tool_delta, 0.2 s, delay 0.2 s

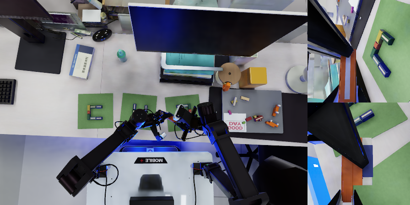R 132 833 -17, -66 75 5, 44 33 84, 11. L 96 837 14, 91 36 19, -31 91 -27, 16. Camera 958, 3 100 9, 100 -3 0

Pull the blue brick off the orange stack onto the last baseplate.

R507486502508504499489 L481500508500494500497
